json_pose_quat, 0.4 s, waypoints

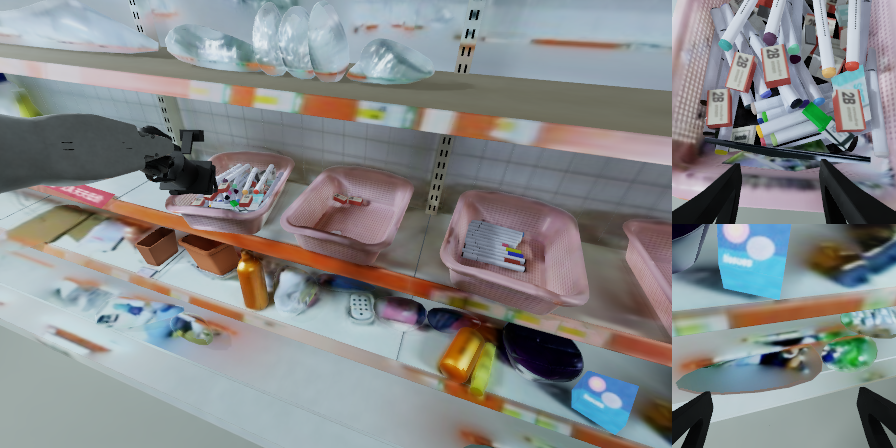R 600 -278 -201, 79 -8 -61, 1 -99 14, 90. L 493 715 149, 59 33 -74, 50 -86 2, 48. Base. Head 33 36. Camera 112 80 546, 66 45 -59, 57 -82 1
{"right": {"position": [0.600, -0.278, -0.201], "rotation": [0.060, 0.898, 0.036, 0.435], "gripper": 0.090}, "left": {"position": [0.493, 0.715, 0.149], "rotation": [0.085, -0.899, -0.247, -0.350], "gripper": 0.048}, "base": [0.000, 0.000, 0.000], "head": [0.577, 0.628]}

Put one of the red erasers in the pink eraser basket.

{"right": {"gripper": 0.089}, "left": {"position": [0.566, 0.758, 0.123], "rotation": [0.071, -0.886, -0.325, -0.323]}, "head": [0.575, 0.628]}
